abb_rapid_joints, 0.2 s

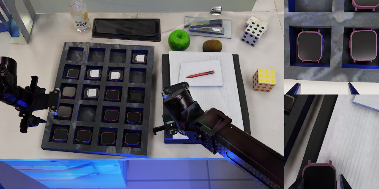R joints 38 89 63 -35 14 18, 321 -101 116, 49 10 -87, 28 -96 5, 38. L joints 10 109 82 -61 20 104, 359 304 70, 5 -33 -94, -99 7 -7, 50. Camera 1 0 914, 45 0 -90, 0 -100 -1
T_ROB_R: MoveAbsJ [38.1,89.0,63.4,-35.3,13.6,17.8], vmax, fine, tool0;
T_ROB_R: g_MoveTo 38.2;
T_ROB_L: MoveAbsJ [10.0,108.6,81.7,-60.8,19.7,104.1], vmax, fine, tool0;
T_ROB_L: g_MoveTo 50.2;

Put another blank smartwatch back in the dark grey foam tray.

T_ROB_R: MoveAbsJ [40.4,93.9,68.6,-33.9,10.3,10.8], vmax, fine, tool0;
T_ROB_R: g_MoveTo 27.8;
T_ROB_L: MoveAbsJ [12.9,107.5,80.8,-61.9,20.2,107.8], vmax, fine, tool0;
T_ROB_L: g_MoveTo 51.1;
